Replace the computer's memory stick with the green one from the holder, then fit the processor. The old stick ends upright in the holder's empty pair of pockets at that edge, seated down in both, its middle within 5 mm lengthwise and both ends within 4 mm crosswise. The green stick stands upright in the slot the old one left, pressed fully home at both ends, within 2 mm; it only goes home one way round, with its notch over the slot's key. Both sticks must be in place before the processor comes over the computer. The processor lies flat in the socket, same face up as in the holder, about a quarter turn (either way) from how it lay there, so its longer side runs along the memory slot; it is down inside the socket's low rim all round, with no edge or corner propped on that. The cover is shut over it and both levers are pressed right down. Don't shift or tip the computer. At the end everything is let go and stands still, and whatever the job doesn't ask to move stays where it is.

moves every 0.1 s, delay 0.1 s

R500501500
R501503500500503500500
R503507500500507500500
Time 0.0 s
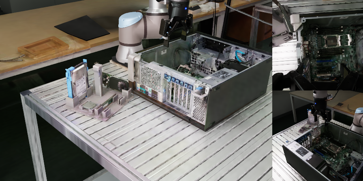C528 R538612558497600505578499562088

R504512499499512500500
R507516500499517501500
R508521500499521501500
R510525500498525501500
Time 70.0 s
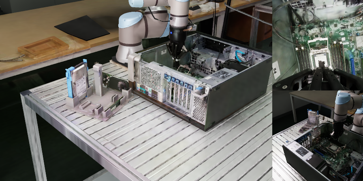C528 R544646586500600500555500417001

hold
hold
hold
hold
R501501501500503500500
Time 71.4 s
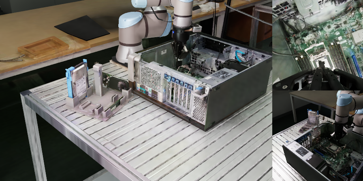C528 R548647589499600502532502405001

R515502513502534503500
R516502514501536503500
R516502515501537503500
R516502515501537503500
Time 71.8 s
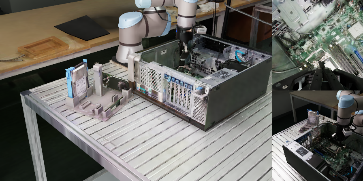C528 R551647591498600504504504400001

R516503516501537504500
R516503516501537504500
R515503515500536504500
R515502515500535504500
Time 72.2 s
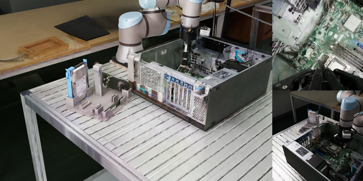C528 R555648595496600505473504404001

R514502514500533504500
R513502514500532504500
R512502513500529504500
R510502512499527504500
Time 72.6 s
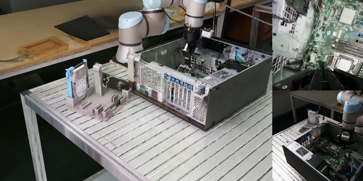C528 R559648598495600507447503415001

R509502511499523503500
R507501509499520503500
R506501507499516502500
R504500505500511502500
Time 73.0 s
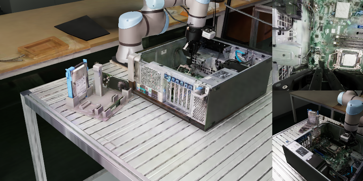C528 R561649601493600507431501427001

R503500504500507501500
R502500502500504501500
hold
hold
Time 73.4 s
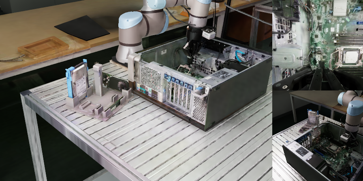C528 R562649602493599508426500432001

hold
hold
hold
hold
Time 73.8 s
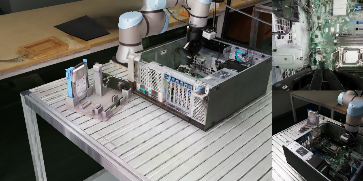C528 R562649602493599508426500433001

R499506500
R499512499
R498518499
R498522499
R498524498
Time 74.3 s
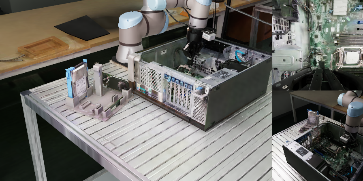C528 R562651602493599508426500433001

R498520499
R495508496
R492496494
R488486490
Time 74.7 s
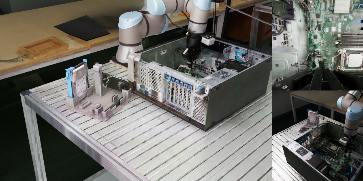C528 R562655601493599508426500433001

R484480487
R481477482
R478476479
R478481479
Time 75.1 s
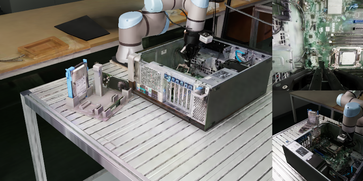C528 R558652599492599508426500433001

R478486480
R480490481
R482493483
R482497484
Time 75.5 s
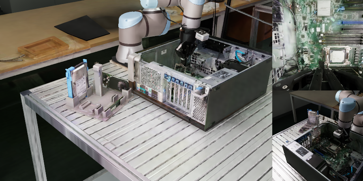C528 R553648594492599508426500433001

R483500484
R482503484
R482505484
R485506487
